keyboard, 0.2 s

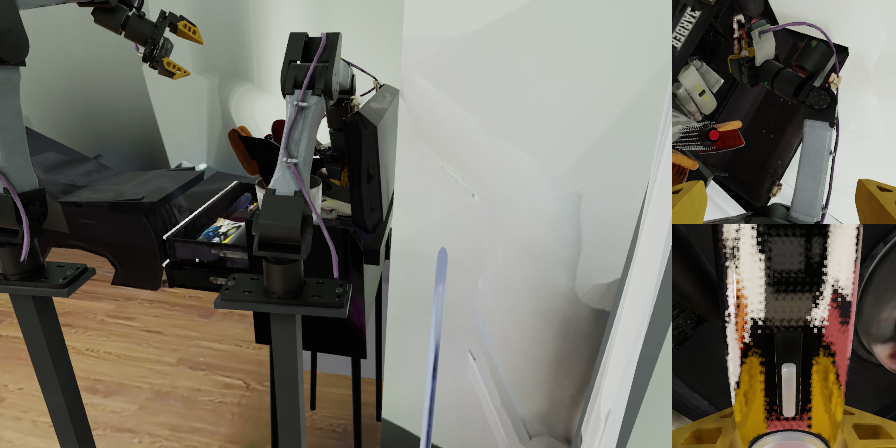R 30 365 1090, 15 99 4, 75 -14 65, 32. L -312 72 1053, 85 48 23, 35 -83 44, 65. Camera 409, 0 41 91, 100 0 0

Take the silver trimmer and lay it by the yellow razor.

R> a33 r51 w17 i12 q4 j2 x32
